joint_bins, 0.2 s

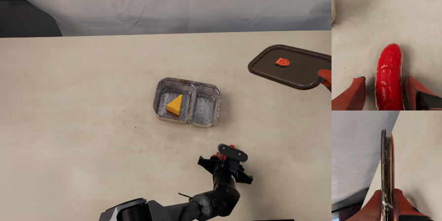R joints -37 102 -71 66 63 -18, 406 -418 243, 75 43 -51, -39 -33 -86, 14. L joints -76 134 -89 56 37 -95, 239 -177 17, 60 -25 -76, -40 -92 -2, 46. Camera 62 22 865, 38 -1 -92, -3 -100 0

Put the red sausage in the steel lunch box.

128 128 128 128 128 128 19 128 128 128 127 128 129 85
